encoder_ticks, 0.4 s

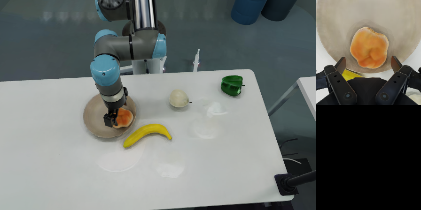R joints 110 -105 -111 -54 89 116, 536 52 61, -1 -1 -100, -99 11 1, 88. Camera 883 277 854, -47 -10 -88, -23 97 1
3296,857,782,1431,3060,3365,88

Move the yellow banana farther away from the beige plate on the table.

3365,841,852,1385,3064,3077,61
